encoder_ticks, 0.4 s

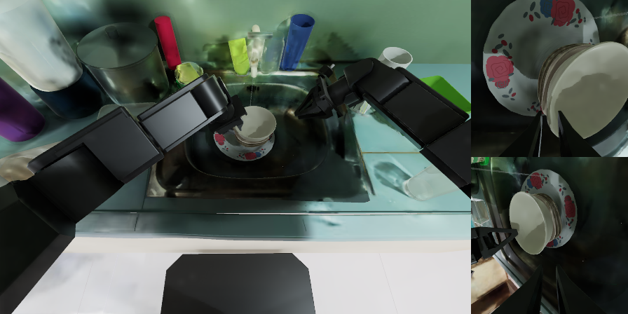R joints -42 34 47 -74 -98 -19 70, 604 -165 71, 2 68 -73, -3 -73 -68, 15. L joints 44 -11 -58 79 86 66 -51, 590 12 21, 13 -35 -93, 32 -87 38, 17. Torso joints 80. Base. Camera 221 22 511, 49 -2 -87, -1 -100 1
1568,2440,2587,1202,935,1833,2842,15,2553,1917,1387,2946,3029,2804,1470,17,80,0,0,2048

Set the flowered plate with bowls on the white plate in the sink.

1568,2440,2587,1202,935,1833,2842,15,2566,1864,1387,3056,3036,2879,1430,18,80,0,0,2048
